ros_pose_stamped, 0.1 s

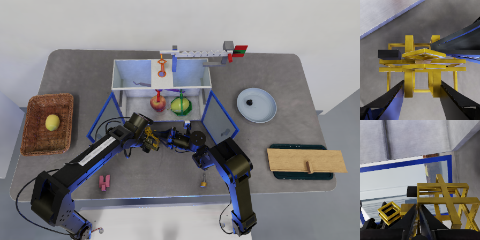R 357 31 107, 33 94 -1, -14 4 -99, 3. L 329 75 108, 30 -21 -93, -50 -86 4, 40. Camera 7 -18 1002, 42 -6 -91, -3 -100 5
right_pose: {position: {x: 0.3573, y: 0.0305, z: 0.1067}, orientation: {x: -0.689, y: 0.170, z: -0.065, w: 0.701}}
right_gripper: {position: 0.0027}
left_pose: {position: {x: 0.3288, y: 0.0751, z: 0.1079}, orientation: {x: 0.950, y: -0.252, z: 0.174, w: 0.065}}
left_gripper: {position: 0.0397}

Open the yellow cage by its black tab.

right_pose: {position: {x: 0.3571, y: 0.0305, z: 0.1072}, orientation: {x: -0.689, y: 0.170, z: -0.065, w: 0.701}}
right_gripper: {position: 0.0000}
left_pose: {position: {x: 0.3193, y: 0.0793, z: 0.1043}, orientation: {x: 0.934, y: -0.249, z: 0.242, w: 0.086}}
left_gripper: {position: 0.0323}
